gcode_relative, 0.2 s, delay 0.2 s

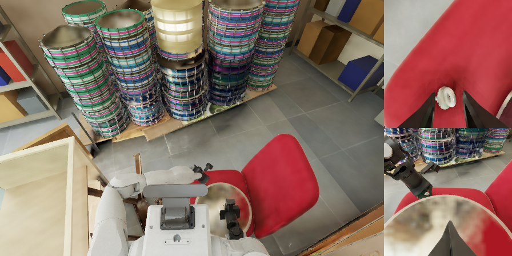R 330 -213 655, 93 8 -37, 9 -100 1, 0. L 552 -100 469, 25 -25 -93, -69 -72 1, 34. Camera -75 -58 1763, 65 3 -76, 1 -100 -3

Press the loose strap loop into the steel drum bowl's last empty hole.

T2 G91 G1 X0.4 Y0.4 Z-0.5 A0.2 B0.0 C0.0 S15.3
